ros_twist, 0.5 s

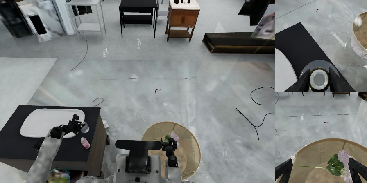R 442 -231 290, 94 2 -35, 2 -100 -2, 89. L 474 449 443, 65 -45 -61, -57 -82 -1, 30. Camera -64 -2 1464, 66 2 -75, 4 -100 0

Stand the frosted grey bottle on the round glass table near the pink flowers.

right_twist: {linear: {x: 0.000, y: 0.000, z: 0.000}, angular: {x: 0.00, y: 0.00, z: 0.00}}
right_gripper: {position: 0.089}
left_twist: {linear: {x: -0.031, y: -0.240, z: 0.016}, angular: {x: -0.04, y: -0.04, z: -0.22}}
left_gripper: {position: 0.000}
